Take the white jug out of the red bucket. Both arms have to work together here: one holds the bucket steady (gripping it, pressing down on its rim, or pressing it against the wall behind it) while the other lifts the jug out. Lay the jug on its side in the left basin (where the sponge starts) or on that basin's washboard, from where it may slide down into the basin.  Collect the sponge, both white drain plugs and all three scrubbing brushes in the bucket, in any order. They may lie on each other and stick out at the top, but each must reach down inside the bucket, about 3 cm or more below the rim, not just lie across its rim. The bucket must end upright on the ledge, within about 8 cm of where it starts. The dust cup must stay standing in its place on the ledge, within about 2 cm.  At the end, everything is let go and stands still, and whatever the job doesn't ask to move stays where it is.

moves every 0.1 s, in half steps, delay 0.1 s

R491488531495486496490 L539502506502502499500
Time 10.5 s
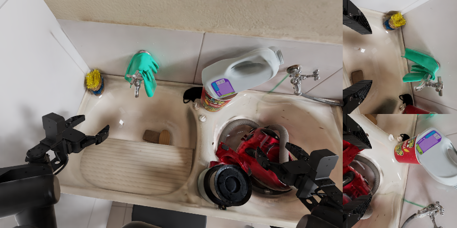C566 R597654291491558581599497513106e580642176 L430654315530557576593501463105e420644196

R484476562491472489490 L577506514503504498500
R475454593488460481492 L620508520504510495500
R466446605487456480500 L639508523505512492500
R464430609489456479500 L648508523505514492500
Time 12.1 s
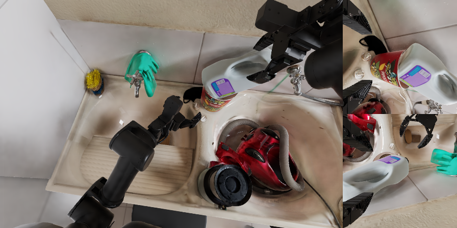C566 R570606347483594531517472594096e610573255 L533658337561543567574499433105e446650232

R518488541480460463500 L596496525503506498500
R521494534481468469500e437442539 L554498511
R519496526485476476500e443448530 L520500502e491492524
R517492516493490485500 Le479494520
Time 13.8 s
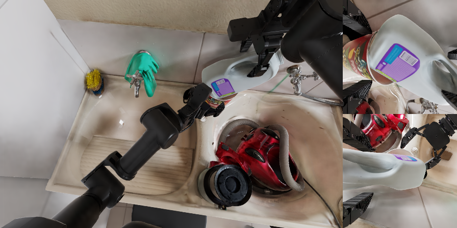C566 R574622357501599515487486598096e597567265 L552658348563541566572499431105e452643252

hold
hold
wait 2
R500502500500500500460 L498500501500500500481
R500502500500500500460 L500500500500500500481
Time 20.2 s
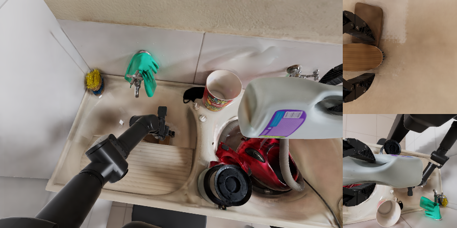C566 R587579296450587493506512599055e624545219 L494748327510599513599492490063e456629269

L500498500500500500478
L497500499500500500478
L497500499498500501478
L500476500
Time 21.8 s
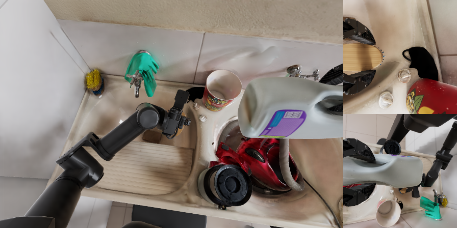C566 R587579296450587493506512599055e624545219 L517690334521587544592498460063e436632267

L546360509505522497490
L546360514503520498490
L547362515503520498490
L552368520505520497490
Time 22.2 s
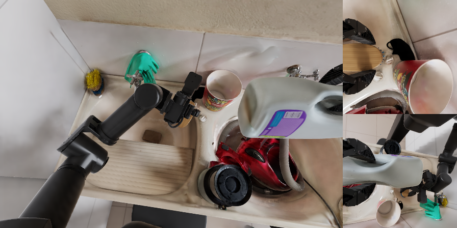C566 R587579296450587493506512599055e624545219 L527659335530586542583498445063e442620278

L555372525507520496490e527402559
L568380533510520494490e528396553
L573386546515518493490
L587414557516514488490
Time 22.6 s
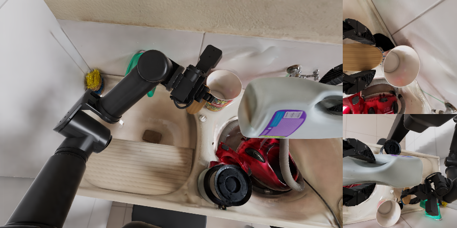C566 R587579296450587493506512599055e624545219 L538638340539582541576497435063e448605286

L598434567520510483490
L603458575521508480490e539444509
L608472576522508479490e543448504
L574534562519504488490
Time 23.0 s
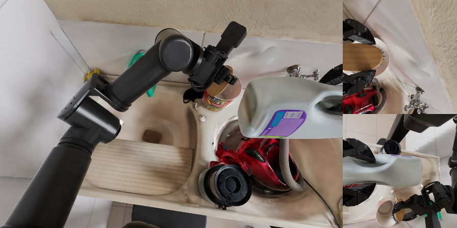C566 R587579296450587493506512599055e624545219 L562625357555568549569497428063e458594289

L550590539512502493490
L522612517
L506600499
L502582496
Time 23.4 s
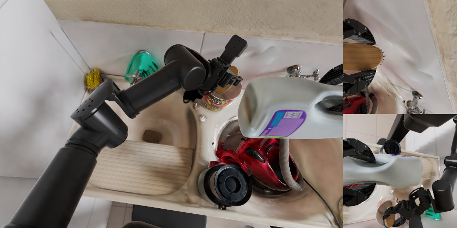C566 R587579296450587493506512599055e624545219 L568642362557563553569498427063e462598287

L501580497
L501576497
L501572497
L501542497
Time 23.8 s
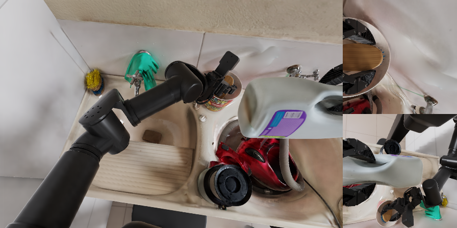C566 R587579296450587493506512599055e624545219 L568655362557563552569498427063e463603285

L499516498
hold
hold
L502498499500500500514
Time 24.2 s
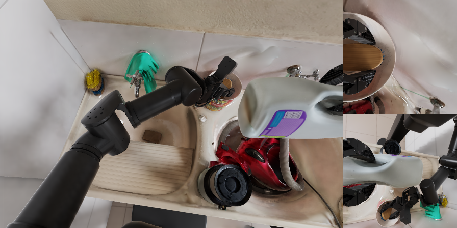C566 R587579296450587493506512599054e624545219 L568659362557563552569498427063e463604285

L502498499500500500513
L502498499500500500511
hold
L489478490
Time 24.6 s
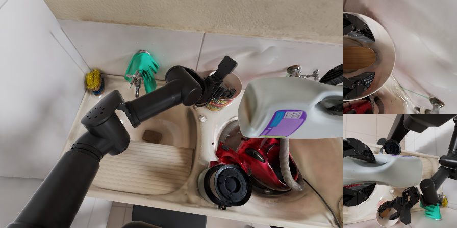C566 R587579296450587493506512599054e624545219 L568659361557563552569498427075e461603285

L478456480e460484515
L463428474500498500500e436482518
L448416469500496500500
L418432466492482495500
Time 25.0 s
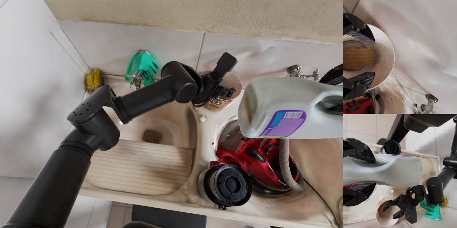C566 R587579296450587493506512599054e624545219 L561647356556564553570498429075e452603287

L389456470486468492500
L375498469479458492500
L376518471478452490500
L392556470477448489500
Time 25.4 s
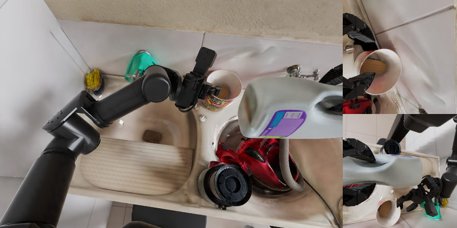C566 R587579296450587493506512599054e624545219 L537643350542569559587486454075e437612282

L405586472477446489500
L423612467475450490500e484592428
L433618471476450491500e498586424
L444626471478450490500
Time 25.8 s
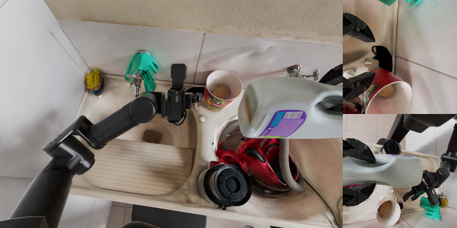C566 R587579296450587493506512599054e624545219 L522660346526575561596476487075e431625272

L453628473480452491500
L448630473479452492500
L446628474477452493500
L436624476475450494500
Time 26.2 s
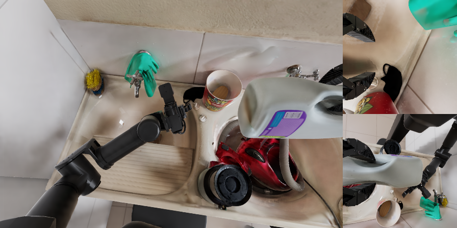C566 R587579296450587493506512599054e624545219 L511687342509583555591471529075e434638258

L430620475474450492500
L419612475471448492500
L414608475471448492500
L405600476470448493500
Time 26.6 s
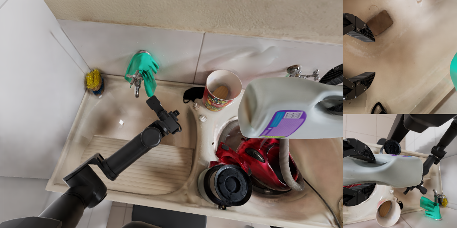C566 R587579296450587493506512599054e624545219 L496709337497592539572475565075e438643251

L401596477469448491500
L393586479469446491500
L390580478469448491500
L407562482473456491500
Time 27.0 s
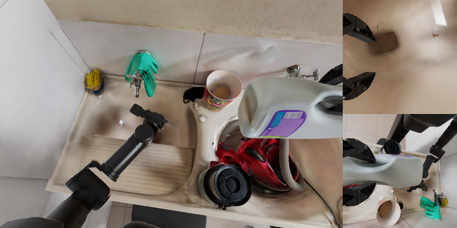C566 R587579296450587493506512599054e624545219 L476728332493599515542489590075e440644250

L421546490479464492500
L458522497489482497500e489488521
L485506502497494499500e490492514
L498498504
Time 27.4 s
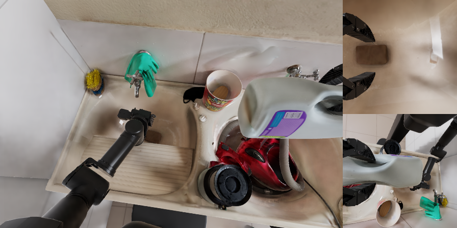C566 R587579296450587493506512599054e624545219 L466733331495600504527497596075e439642253

hold
hold
hold
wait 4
L500528496499500498513
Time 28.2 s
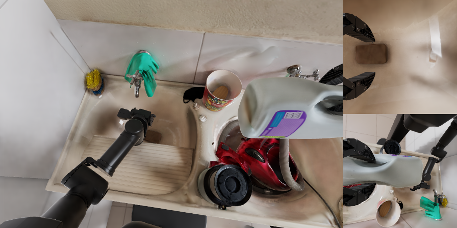C566 R587579296450587493506512599054e624545219 L466733331495600505527497596075e439642254

L499556494498498497513
L499572487497498495510
L500572488
L498566489
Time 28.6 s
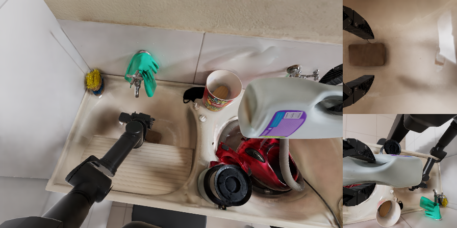C566 R587579296450587493506512599054e624545219 L465746330498600505526496596088e443640257

L501560494496500498500
L502532499
L497504499
hold
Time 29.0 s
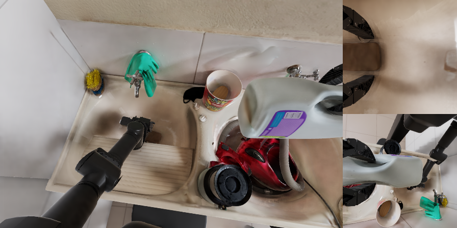C566 R587579296450587493506512599054e624545219 L465754329499600504526497596088e449636262

hold
hold
hold
L500500500500500500460
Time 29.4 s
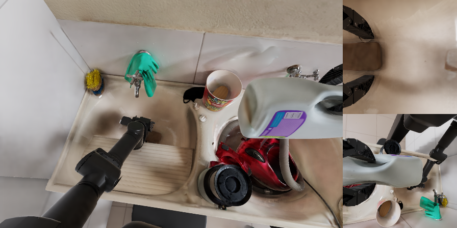C566 R587579296450587493506512599054e624545219 L466754329499600504526497596088e449636262

L500500500501500502460
L500500500500500500460
L500500500500500500477
L500500500500500500480
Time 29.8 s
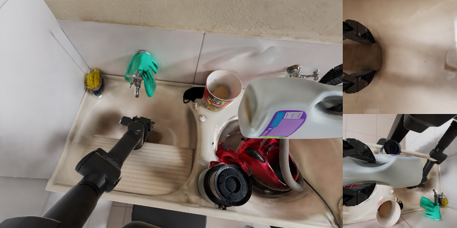C566 R587579296450587493506512599054e624545219 L465754329499600504526497596061e449637262

L500500500500500500480
L500474500500500500480
L501450502
L505416511505500504490
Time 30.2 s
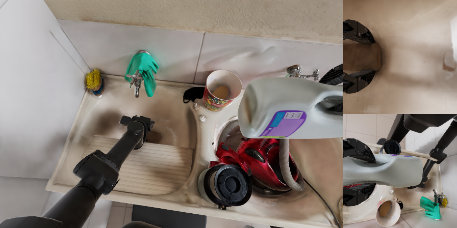C566 R587579296450587493506512599054e624545219 L465750329498600503526498596061e446638260

L509392518504502507490e443510476
L552392527518522506490e456504485
L584402530528540511490
L615414518531550509490
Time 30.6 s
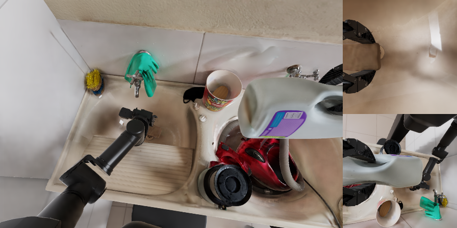C566 R587579296450587493506512599054e624545219 L473728333493599514539490592061e437641254

L618420519531552509490
L610418519531552509490
L608408523530552507490
L596398525528552506490
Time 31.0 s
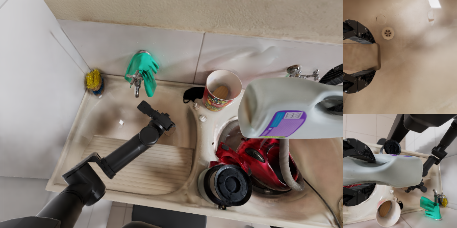C566 R587579296450587493506512599054e624545219 L495712337496593537569475568061e436641255

L587390526525552506490
L575380526522550505490
L569374528521548503490
L559370527517546501490
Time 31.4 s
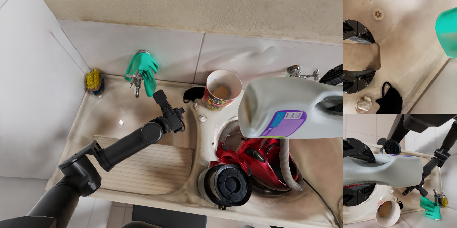C566 R587579296450587493506512599054e624545219 L511689341509586550589470534061e433635263

L554368526515546502490
L550362528515546502490
L551360530514546500490
L554362535515544502490
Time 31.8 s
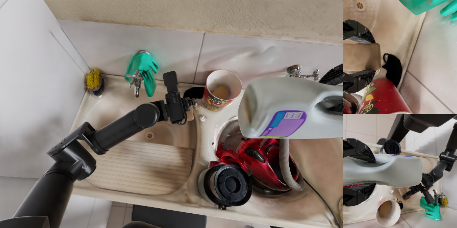C566 R587579296450587493506512599054e624545219 L522664345526582551595470500061e432624274

L558368537518544503490
L575376534521544503490
L582386534524544504490
L601404534526542505490
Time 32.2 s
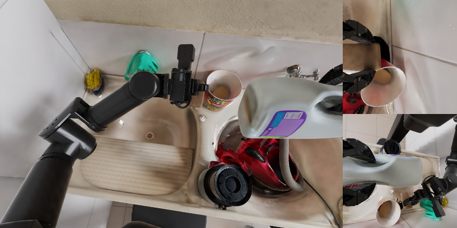C566 R587579296450587493506512599054e624545219 L534643350539577551592473470061e437610284

L607416540529538505490
L618434535530538507490
L620444539533536508490
L596506530526528505490
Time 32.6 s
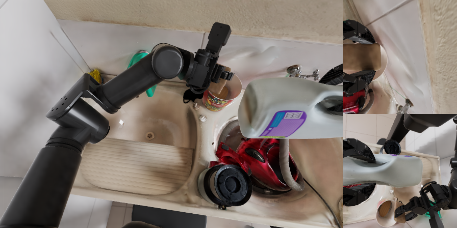C566 R587579296450587493506512599054e624545219 L560627359554566553577487438061e452595290

L570564522519520505490
L529602513509510506490
L511598498
L499588498
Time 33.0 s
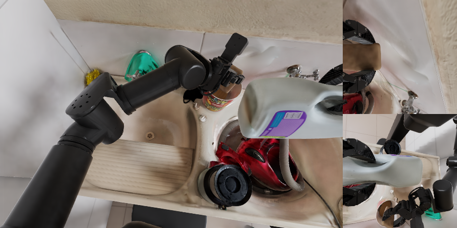C566 R587579296450587493506512599054e624545219 L569641362557562554571495430061e461594288

L501582497
L502574496
L502570496
L501542497
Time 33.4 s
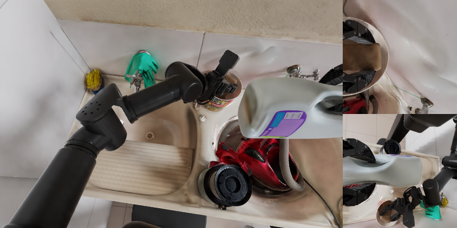C566 R587579296450587493506512599054e624545219 L568656362557562554571495430061e462600286

L501514497
L504496500
L504496500
L504496500
L503496501
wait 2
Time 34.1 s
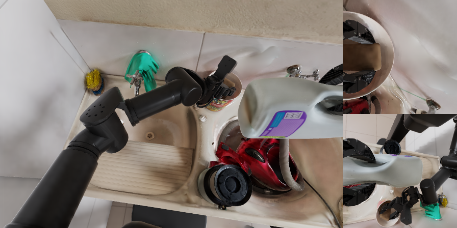C566 R587579296450587493506512599054e624545219 L568658362557562553571495430061e463602286

hold
hold
L500500500500500500519
L500500500500500500519
L500498500500500500515
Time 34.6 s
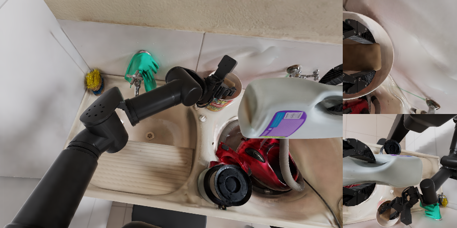C566 R587579296450587493506512599054e624545219 L569658362557562553571495430072e462602286

L500498500500500500506
Re495486491 L488476488
R500498500e495482491 L477454479
R504498500 L459424469498496497500
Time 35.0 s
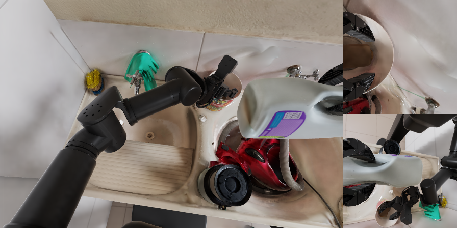C566 R587579296450586493506512599054e624544219 L567655360557563553571495430078e459602286

L449408459494494494500
L425420455481484484500
R499500498 L402438452468472475500
L383466455466464467500
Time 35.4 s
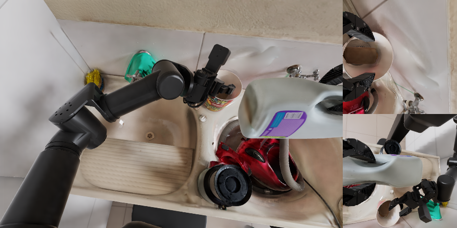C566 R587579296450587493506512599054e623543218 L555640352556564552577483438078e443603287

Re493484493 L381472456469462461500
Re493482493 L374500463489464455500
R503498501 L372514471513466452500
L379540471525472454500
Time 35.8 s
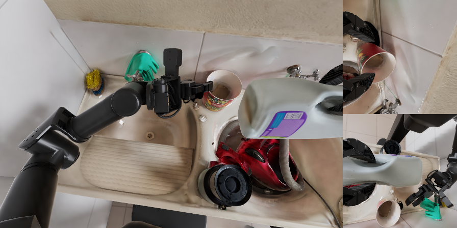C566 R587578296451587493506512599054e623542218 L530634346560552561579452462078e419618273

L390546474534476456500e412574338
R474530500504506502490 L394556481538476462500e451568345
R449558501507512507490 L398564483540474466500
R423586493506512510490 L390568490543468474500
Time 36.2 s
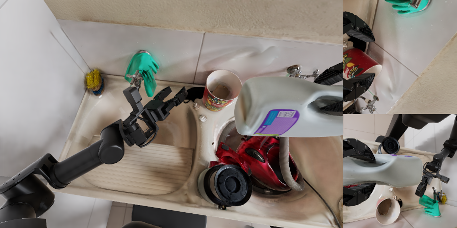C566 R584582297449586497510509599054e624543216 L509639344558511581568440459078e404633244

R411596496508516509490 L388572489543464483500
R405600495506516506490 L391562495539458502500
R404600496503514505490e511536510 L391554499532452518500
R401600500502514503490e503526528 L408536503523450530500e557530463
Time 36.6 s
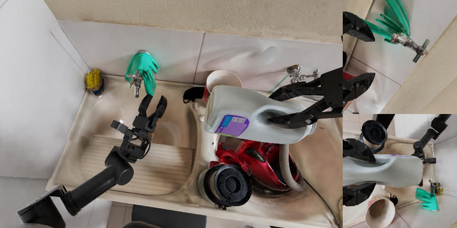C566 R564603299445583511524503597054e627550215 L484649342531476592578452461078e413644226

R399600504502514503490 L420532504517450539500e548522471
R400600505500514500490 L428522505509450541500
R401600507498514497490 L429518506504450545500
R400598513497512495490 L416514509496452543500
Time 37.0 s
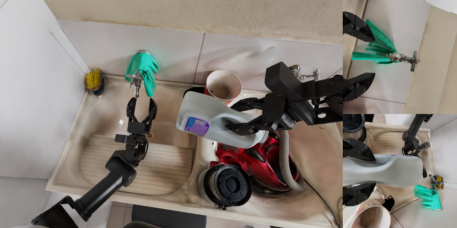C566 R544622302446582520536501593054e624551226 L470654343505473596598482490078e419647222

R399598515495512496490e453502607 L397518516489452540500
R401596519494514494490e441514614 L378518524480462529500
R398596521493514493490 L367522528473468517500e465486474
R398598525494512490490 L360520532468476506500e458482474
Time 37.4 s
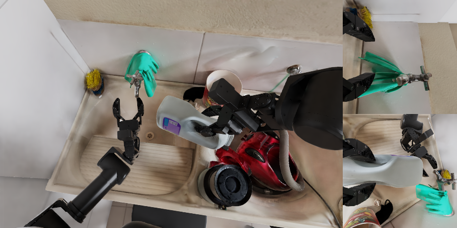C566 R524641307453585524546501589054e612552246 L447659348482486597598505519078e414645219

R405600528495512489490 L365524532462484495500
R412604533498510489490e408562595 L362518536459490488500
R419608536498506489490e409578582 L368516537461494482500
R432616538499502491490 L388510532468496482500e459472509
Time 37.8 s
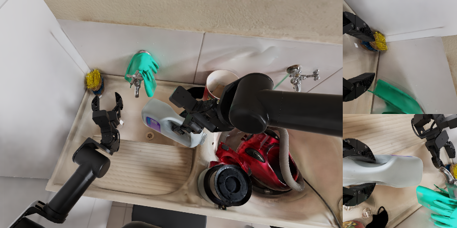C566 R506661315461588526552497585054e594561265 L421666355475518595597503525078e404640217

R442620543501498490490 L408506526473496486500e472480512
R465628550504494488490 L447500514486498492500
R479632553506488487490e426596525 L479490508
R489638540500490493490e445610510
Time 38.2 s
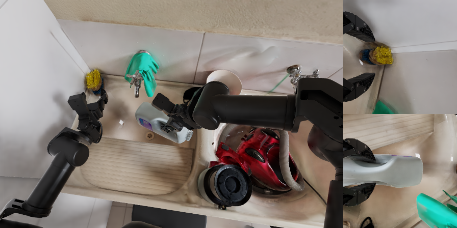C566 R497681324466590528548491588054e578574274 L409667358475530592597500526078e399636219

R485640521492494503490
R487624501489496509490
R494608490486500511490
R499588484483502511490e484584477
